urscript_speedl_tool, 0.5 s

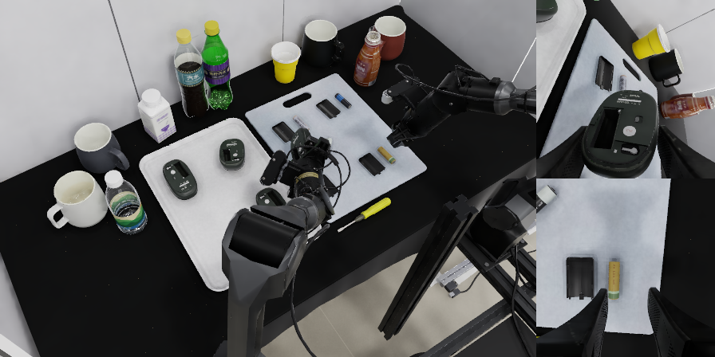R 290 872 708, -20 94 28, 82 0 57, 35. L 77 869 660, 1 43 90, 44 -81 38, 60. Camera 952, 0 83 56, 100 0 0

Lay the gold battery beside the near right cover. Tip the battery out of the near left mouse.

speedl(in_tool([0.000, 0.000, 0.000, 0.00, 0.00, 0.00]), a=5) # right
rq_move(163) # right
speedl(in_tool([0.047, -0.060, -0.069, 0.10, 0.17, 0.17]), a=5) # left
rq_move(206) # left
